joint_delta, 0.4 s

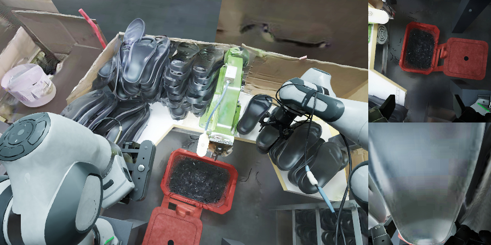R joints -17 43 18 -93 0 107 31, 558 -319 53, -45 20 -87, -52 -85 7, 80. L joints 30 -77 -36 -151 -47 79 99, 235 163 360, 4 -19 -98, -100 -4 -4, 89. Camera 175 19 923, 40 7 -91, 18 -98 0

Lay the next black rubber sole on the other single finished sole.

R505506495493491529503460 L500500500500500500500499
